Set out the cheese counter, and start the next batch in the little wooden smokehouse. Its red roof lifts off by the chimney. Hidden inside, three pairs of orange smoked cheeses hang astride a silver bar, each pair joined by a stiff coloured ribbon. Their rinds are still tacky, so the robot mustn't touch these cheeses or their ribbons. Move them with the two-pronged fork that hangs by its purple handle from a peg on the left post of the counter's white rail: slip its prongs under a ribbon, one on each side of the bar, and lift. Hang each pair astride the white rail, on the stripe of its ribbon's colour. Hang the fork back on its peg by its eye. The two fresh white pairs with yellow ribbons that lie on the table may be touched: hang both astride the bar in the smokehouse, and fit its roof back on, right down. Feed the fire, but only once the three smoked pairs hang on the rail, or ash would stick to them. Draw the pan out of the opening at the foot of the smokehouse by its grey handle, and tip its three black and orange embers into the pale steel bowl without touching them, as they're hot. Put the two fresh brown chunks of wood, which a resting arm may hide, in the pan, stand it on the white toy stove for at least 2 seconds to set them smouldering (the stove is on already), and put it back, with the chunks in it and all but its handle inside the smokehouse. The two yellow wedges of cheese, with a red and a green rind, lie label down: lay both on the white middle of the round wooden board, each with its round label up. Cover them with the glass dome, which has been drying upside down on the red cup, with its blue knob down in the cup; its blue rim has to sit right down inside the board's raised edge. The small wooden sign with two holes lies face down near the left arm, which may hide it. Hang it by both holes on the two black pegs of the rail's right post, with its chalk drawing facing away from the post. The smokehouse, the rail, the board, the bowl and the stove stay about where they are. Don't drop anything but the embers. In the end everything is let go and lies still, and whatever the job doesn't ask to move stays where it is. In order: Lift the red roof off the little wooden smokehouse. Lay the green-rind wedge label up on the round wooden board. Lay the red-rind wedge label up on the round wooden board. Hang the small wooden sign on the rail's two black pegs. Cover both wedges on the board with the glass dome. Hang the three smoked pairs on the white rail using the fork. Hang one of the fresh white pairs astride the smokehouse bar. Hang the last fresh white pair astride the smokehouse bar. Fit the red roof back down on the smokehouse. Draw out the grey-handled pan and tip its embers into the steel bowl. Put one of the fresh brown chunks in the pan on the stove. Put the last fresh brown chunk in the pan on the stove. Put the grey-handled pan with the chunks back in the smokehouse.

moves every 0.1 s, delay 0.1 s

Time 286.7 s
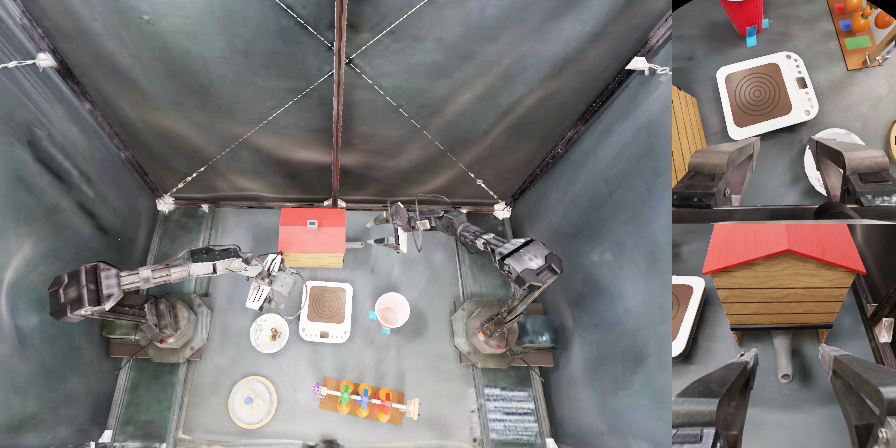C565 R529775372412548502502499600045 L471768321550584482534500594046

R501503500
R500502500
hold
hold
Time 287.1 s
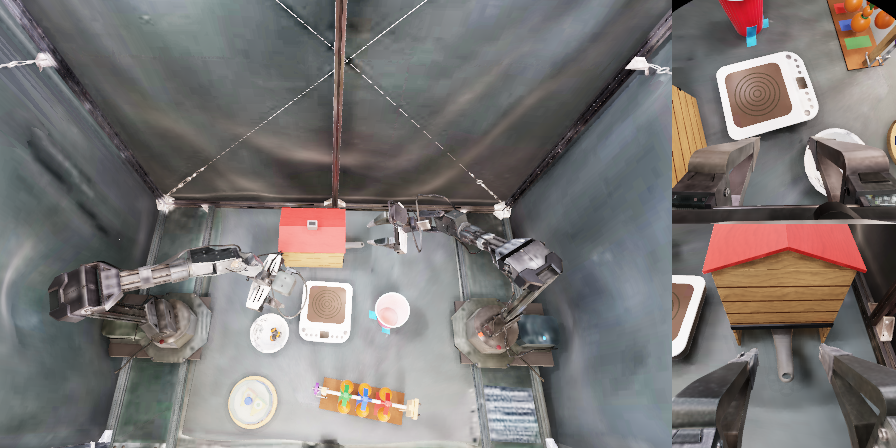C565 R529775372412548502503500600045 L471768321550584482534500594046

hold
hold
hold
hold
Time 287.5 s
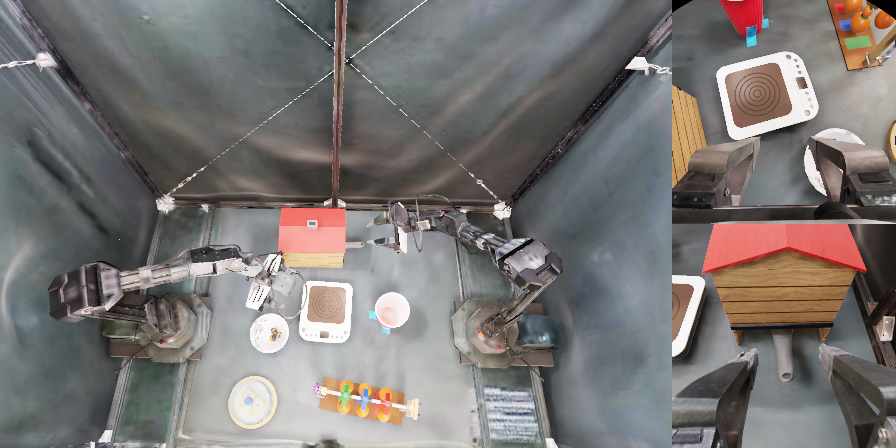C565 R529775372412548502503500600045 L471768321550584482534500594046

hold
hold
hold
hold
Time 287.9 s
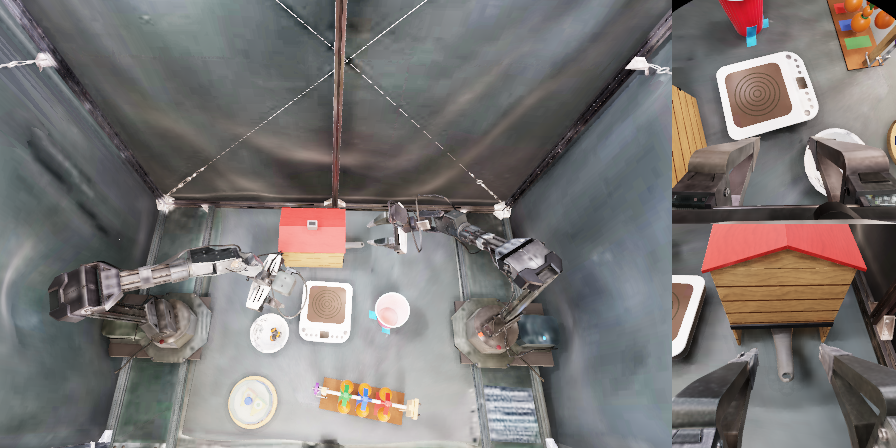C565 R529776372412548502503500600045 L471768321550584482534500594046

done
